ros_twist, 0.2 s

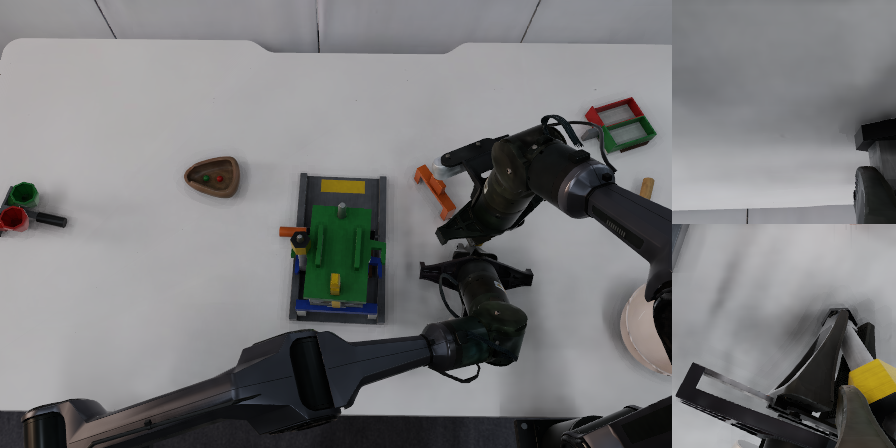R 290 -213 121, -1 0 -100, 40 -92 0, 25. L 289 -213 31, 72 -6 -69, 8 100 0, 14. Camera -1 1 858, 38 0 -92, -1 -100 0

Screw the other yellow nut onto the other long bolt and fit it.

right_twist: {linear: {x: -0.003, y: -0.002, z: 0.002}, angular: {x: -0.04, y: 0.01, z: -0.21}}
right_gripper: {position: 0.000}
left_twist: {linear: {x: 0.001, y: -0.001, z: 0.002}, angular: {x: 0.00, y: 0.00, z: 0.00}}
left_gripper: {position: 0.000}
